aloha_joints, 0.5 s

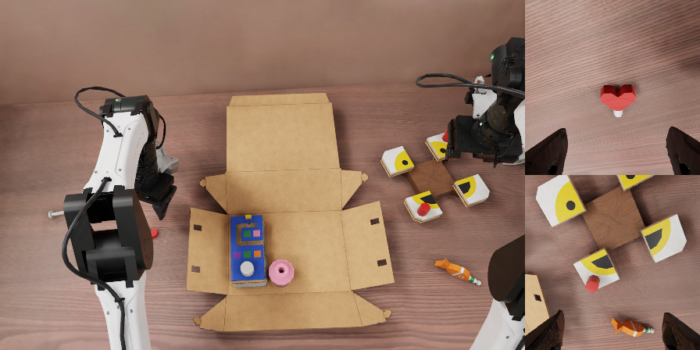R joints -11 117 122 -86 0 -2, 412 -327 217, 15 -4 -99, -18 -98 1, 59. L joints 1 141 125 -93 -8 24, 400 292 68, -33 13 -94, -37 -93 0, 65. Camera 10 55 898, 49 -1 -87, -4 -100 -1
[0.023, 2.465, 2.182, -1.617, -0.139, 0.416, 0.67, -0.186, 2.039, 2.132, -1.496, -0.002, -0.042, 0.61]

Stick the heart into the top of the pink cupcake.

[0.043, 2.393, 1.920, -1.429, -0.130, 0.390, 0.67, -0.190, 2.054, 2.141, -1.486, -0.002, -0.038, 0.62]
